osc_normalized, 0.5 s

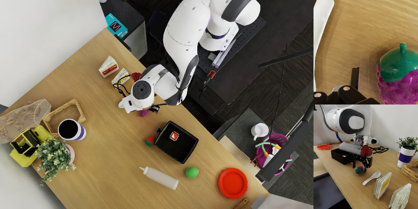R 504 18 237, -2 -3 -100, -34 94 -2, 78. Camera 649 244 1474, -15 -15 -98, -71 70 0

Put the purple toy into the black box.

[-0.002, 0.001, -0.001, 0.008, 0.006, 0.001, 0.65]
